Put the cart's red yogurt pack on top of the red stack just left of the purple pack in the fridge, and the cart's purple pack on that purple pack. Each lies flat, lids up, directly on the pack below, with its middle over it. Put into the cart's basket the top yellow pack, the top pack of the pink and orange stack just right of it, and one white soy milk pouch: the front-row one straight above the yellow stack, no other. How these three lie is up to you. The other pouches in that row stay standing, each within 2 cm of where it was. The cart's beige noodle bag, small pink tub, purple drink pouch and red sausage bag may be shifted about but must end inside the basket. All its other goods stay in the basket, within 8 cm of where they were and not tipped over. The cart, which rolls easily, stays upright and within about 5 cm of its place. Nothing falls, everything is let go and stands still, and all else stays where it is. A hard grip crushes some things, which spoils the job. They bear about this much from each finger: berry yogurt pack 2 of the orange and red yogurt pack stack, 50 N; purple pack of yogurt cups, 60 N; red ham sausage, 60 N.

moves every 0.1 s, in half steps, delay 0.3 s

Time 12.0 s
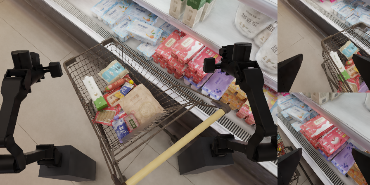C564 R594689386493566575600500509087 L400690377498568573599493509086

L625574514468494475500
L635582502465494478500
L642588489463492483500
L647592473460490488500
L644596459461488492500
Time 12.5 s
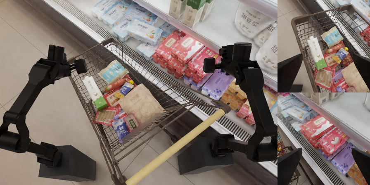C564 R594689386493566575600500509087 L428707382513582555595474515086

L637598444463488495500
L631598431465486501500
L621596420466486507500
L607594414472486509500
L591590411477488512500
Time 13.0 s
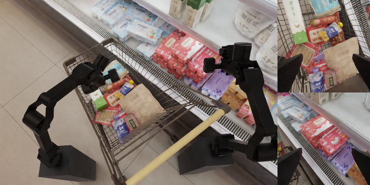C564 R594689386493566575600500509087 L463731372515595527591476533086

L576582412482488514500
L561572417484488514500
L547560426487490513500
L533550441491490511500
L523536455494494508500
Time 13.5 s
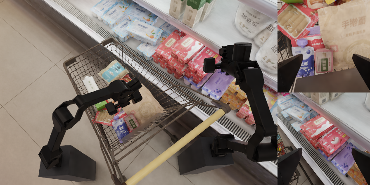C564 R594689386493566575600500509087 L487753350503600507589494546086

L515520474497496505500
L506506492
L502500499
hold
hold
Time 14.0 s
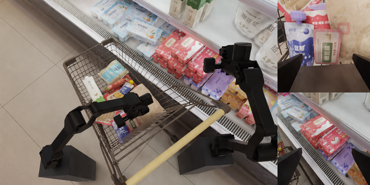C564 R594689386493566575600500509087 L493763338495600501586504551086

hold
L502512499500500500495
L502524499500500500495
L499532498
L499532498
L500526500
L500524500
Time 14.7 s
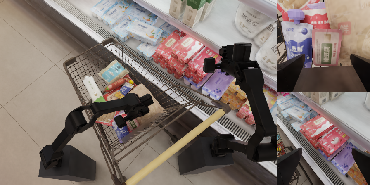C564 R594689386493566575600500509087 L494766338495600501586504551080

L498528501
L498532501
L497532499
L500526500
L498514501500500500495
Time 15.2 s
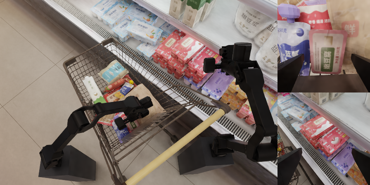C564 R594689386493566575600500509087 L493773338495600501586504551081

L498504501500500500495
L497502499500500500490
L498500501500500500490
L500500500500500500490
L500500500500500500490
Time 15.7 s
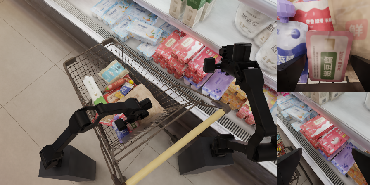C564 R594689386493566575600500509087 L493777338495600501586504551072

L500500500500500500490
L500500500500500500490
L500500500500500500490
L500500500500500500490
L500500500500500500490
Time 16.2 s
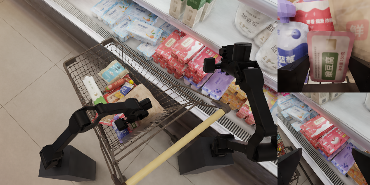C564 R594689386493566575600500509087 L493777338495600501586504551057

L500500500500500500495
L500500500500500500495
L500500500500500500495
L500500500500500500505
L496462506
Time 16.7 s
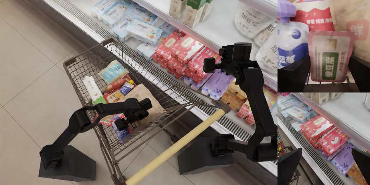C564 R594689386493566575600500509087 L493777338495600501586504551054

L491424511
L488404515
L489404516
L492444509
L499480503
hold
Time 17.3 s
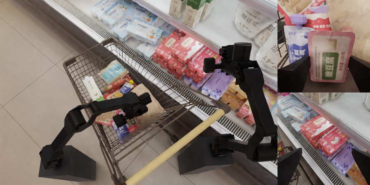C564 R594689386493566575600500509087 L492763340495600501585504552055

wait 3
L499500503
L497502509500504500500
L493504517500508500500
L489506525500512500500
L485506532500516500500
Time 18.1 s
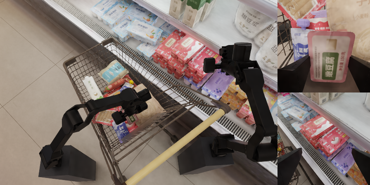C564 R594689386493566575600500509087 L491758341495600501586504551055

L482508540500518500500
L477510545499520498500
L473512551497524499500
L468514555498528501500
L464514558500530500500
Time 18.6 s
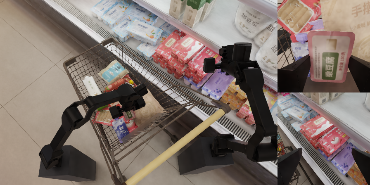C564 R594689386493566575600500509087 L487760349495600501591504540055

L459516560500530500500
L457518561499532498500
L449516563499534498500
L447518562497536499500
L445518562497534499500
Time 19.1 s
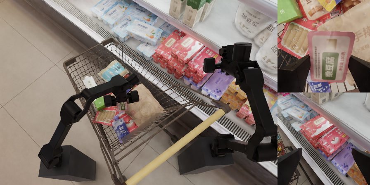C564 R594689386493566575600500509087 L478764363496600500598504517055

L440518562500534500500
L437518557500536500500
L436518555501536497500
L435518551501534497500
L433518547500532500500
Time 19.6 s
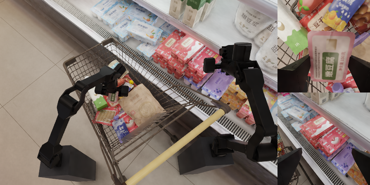C564 R594689386493566575600500509087 L463769378498600499599502488055

L434518543500532500500
L437516540500530500500
L440516535500528500500
L443514531502526499500
L447512526502524499500
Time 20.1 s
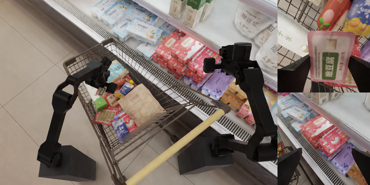C564 R594689386493566575600500509087 L447774390499600499592501460055

L453512522500520500500
L459510518500518500500
L471506514499514498500
L478506509500510500500
L489502506502506499500
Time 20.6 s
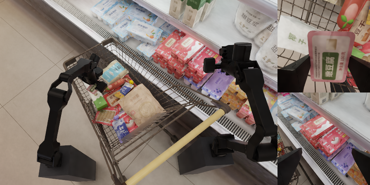C564 R594689386493566575600500509087 L433777396499600499582500443055

L497500503
hold
hold
hold
hold
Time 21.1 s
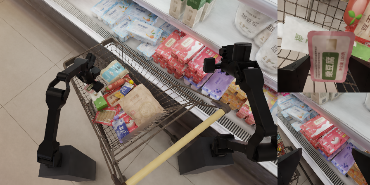C564 R594689386493566575600500509087 L429779398500600500578499437055

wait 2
L500504500
L500508500
L500510500
L500510500
L499510498
L499510498
L500510500
L500510500
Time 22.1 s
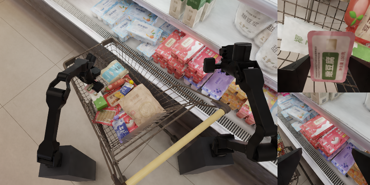C564 R594689386493566575600500509087 L429780398500600500578500437055

L500510500
L500510500
L500510500
L499510498
L500510500
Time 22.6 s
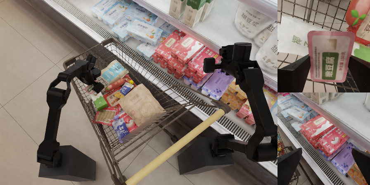C564 R594689386493566575600500509087 L429782398500600500578500437055

L500510500
L500508500
L500508500
L500510500
L499512498
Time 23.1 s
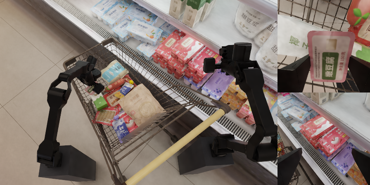C564 R594689386493566575600500509087 L429784398500600500578500437055

L500500500
L500500500
hold
hold
L500504500500500500522
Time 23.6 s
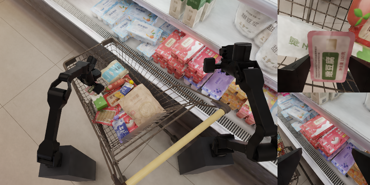C564 R594689386493566575600500509087 L429785398500600500578500437055

L500504500500500500522
L500502500500500500513
hold
hold
hold
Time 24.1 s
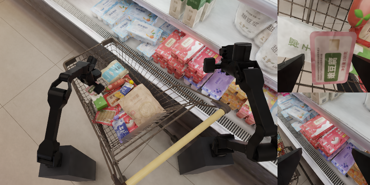C564 R594689386493566575600500509087 L430786398501600500578500437078

hold
L499468498
L500434500
L500418500502500499510
L500418500502500499510
L500452500500500500505
L501482502
